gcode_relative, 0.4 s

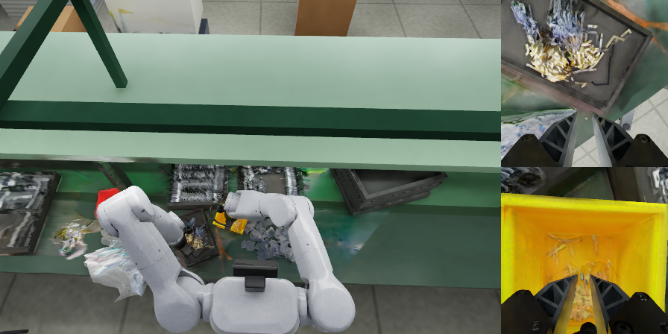R 418 132 36, 13 20 -97, 97 -23 9, 12. L 247 317 104, 0 1 -100, -63 -78 0, 15. Camera -103 -2 1382, 52 3 -86, 4 -100 -1

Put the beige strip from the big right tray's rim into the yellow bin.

T1 G91 G1 X-0.7 Y-1.6 Z5.1 A0.1 B0.1 C-0.1 S11.0
T2 G91 G1 X0.0 Y0.0 Z0.0 A0.0 B0.0 C0.0 S16.1
